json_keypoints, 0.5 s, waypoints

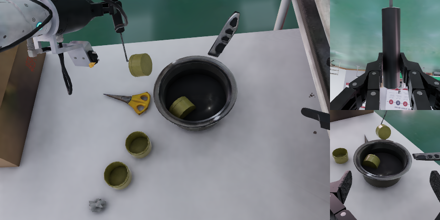R 410 -162 275, 47 81 -34, 87 -48 6, 98. L 664 237 237, 75 -20 -63, 17 98 -11, 22. Camera 149 -2 701, 44 17 -88, 8 -99 -15
{"right": {"points": [353.4, -259.2, 315.9, 358.2, -133.1, 271.7, 461.5, -190.0, 278.4]}, "left": {"points": [574.1, 261.1, 312.6, 668.0, 257.5, 235.1, 660.8, 216.5, 239.5]}}

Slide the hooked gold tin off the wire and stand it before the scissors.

{"right": {"points": [354.1, -173.5, 276.4, 362.5, -56.7, 211.9, 456.3, -87.3, 276.9]}, "left": {"points": [532.2, 288.6, 309.0, 582.7, 306.1, 200.4, 593.5, 277.3, 205.2]}}
